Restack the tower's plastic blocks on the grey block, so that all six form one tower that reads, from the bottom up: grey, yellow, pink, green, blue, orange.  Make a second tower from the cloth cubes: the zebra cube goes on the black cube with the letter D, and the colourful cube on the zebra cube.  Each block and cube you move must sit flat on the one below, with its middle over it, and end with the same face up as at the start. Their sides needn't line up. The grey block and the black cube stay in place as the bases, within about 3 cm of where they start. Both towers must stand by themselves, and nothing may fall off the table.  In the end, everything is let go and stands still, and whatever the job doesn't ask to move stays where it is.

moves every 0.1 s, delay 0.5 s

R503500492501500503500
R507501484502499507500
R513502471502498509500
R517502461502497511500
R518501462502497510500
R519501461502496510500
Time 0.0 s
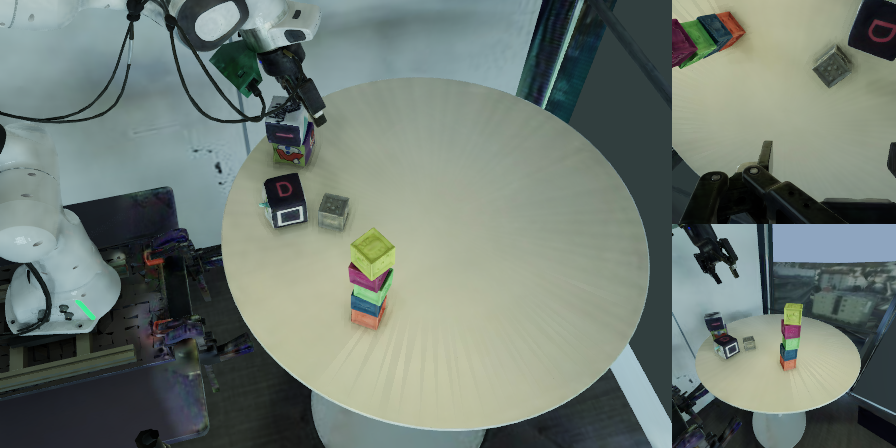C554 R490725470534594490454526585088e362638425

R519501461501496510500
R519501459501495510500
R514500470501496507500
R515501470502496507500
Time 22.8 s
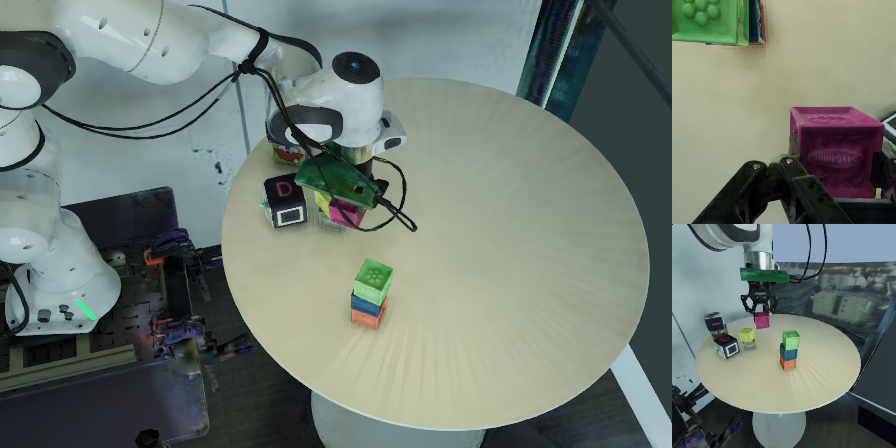C554 R505759447499600502409498541049e400641427

R498506529497502499490
R501503519497502499490
R502502514497502499490
R504501511497503499490
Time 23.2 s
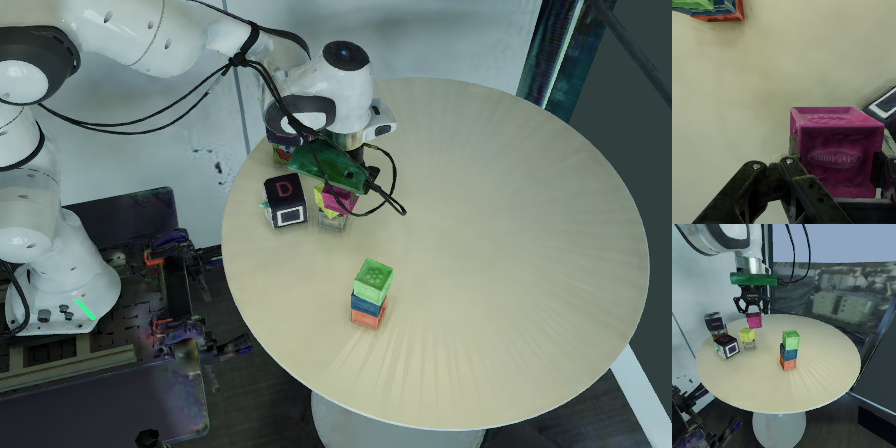C554 R502762457499600502409498541049e400641429

R504500510497503499490
R504500510497502499490
R504499509497502499490
R504499509497502499490
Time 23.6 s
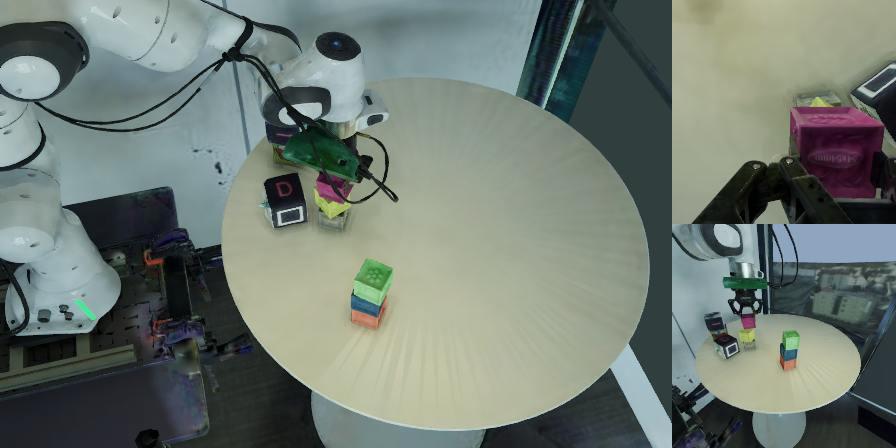C554 R500765465499600502409498541049e401642431

R504499508497502499490
R504499508497502499490
R505498506497502499490
R506497503497502499490
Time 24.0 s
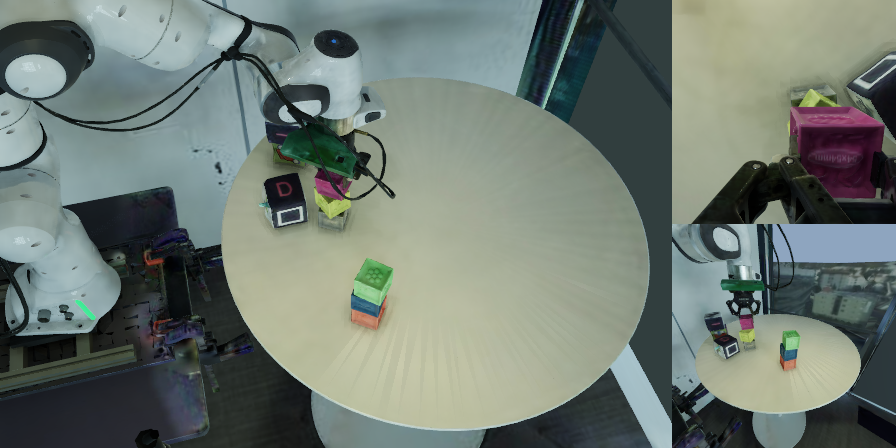C554 R499767469499600503409498542049e401642432

R507496501497502499490
R507495500497502499490
R507494499497502499490
R507494499497502499490
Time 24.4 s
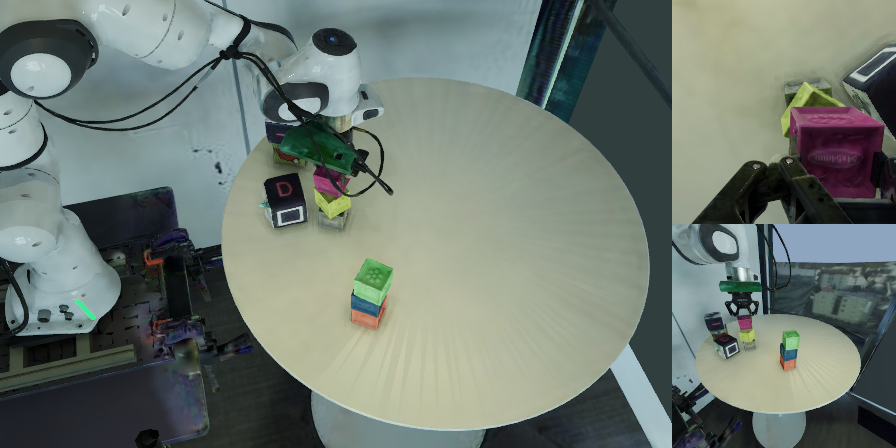C554 R498768471499600503409498542049e402642432

R507494500498502499490
R506495501
R503497500
R501499498
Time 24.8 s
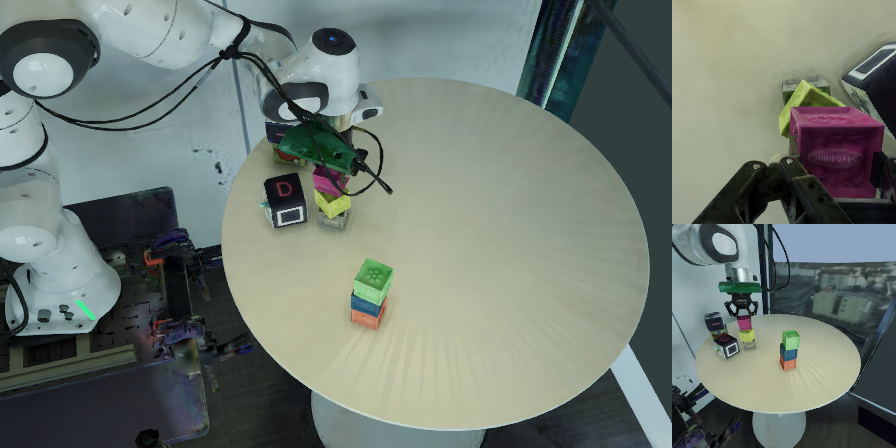C554 R498768471499600502409498542049e402643433

R499501497
R499501497
R498501498
hold
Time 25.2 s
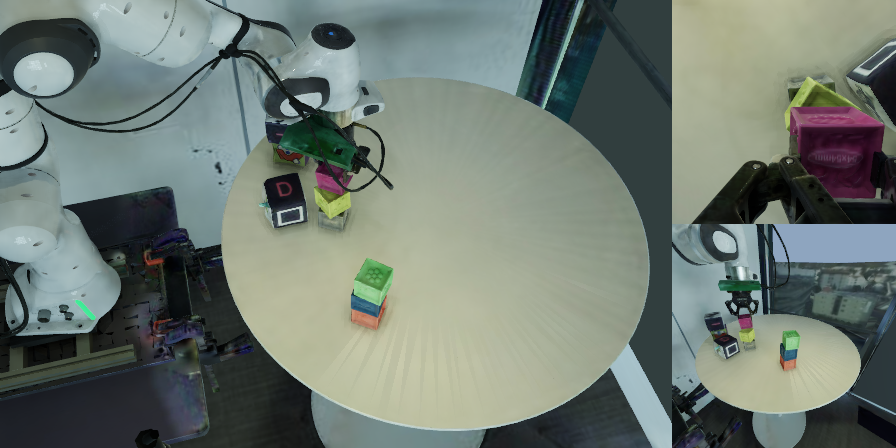C554 R500767472501600501410501543049e402643433

hold
hold
hold
hold
